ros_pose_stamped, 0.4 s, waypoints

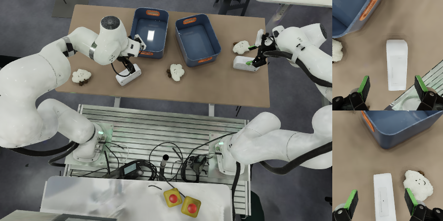R 452 -420 116, 9 58 -81, 99 -15 1, 82. L 339 212 108, 2 -2 -100, -74 -67 -1, 82. Camera -173 -27 1115, 28 1 -96, 9 -100 1
right_pose: {position: {x: 0.4516, y: -0.4203, z: 0.1164}, orientation: {x: -0.721, y: -0.622, z: -0.234, w: 0.197}}
right_gripper: {position: 0.0822}
left_pose: {position: {x: 0.3393, y: 0.2123, z: 0.1081}, orientation: {x: 0.913, y: -0.408, z: 0.014, w: 0.002}}
left_gripper: {position: 0.0822}

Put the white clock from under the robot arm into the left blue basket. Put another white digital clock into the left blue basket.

right_pose: {position: {x: 0.4508, y: -0.4440, z: 0.1086}, orientation: {x: -0.702, y: -0.642, z: -0.226, w: 0.210}}
left_pose: {position: {x: 0.3247, y: 0.2125, z: 0.1043}, orientation: {x: 0.909, y: -0.416, z: 0.002, w: 0.000}}
